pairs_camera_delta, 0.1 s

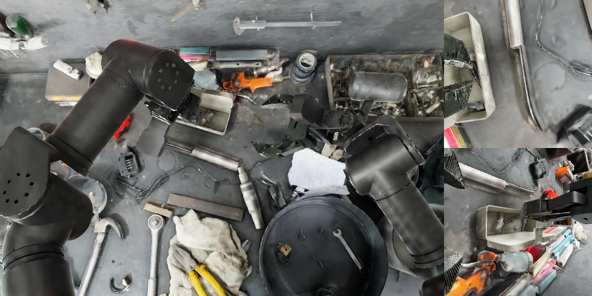R 75 -57 944, -75 -8 65, 28 -94 21, 87. L -84 -80 967, 5 11 99, -90 -43 10, 19. Camera 990, 0 -22 -98

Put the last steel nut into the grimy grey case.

R: position x=+0 y=+0 z=+0 rotation rx=+0.1 ry=+0.1 rz=+0.0 grip=+1 | L: position x=-35 y=+18 z=-42 rotation rx=+0.7 ry=-0.2 rz=-0.7 grip=-1
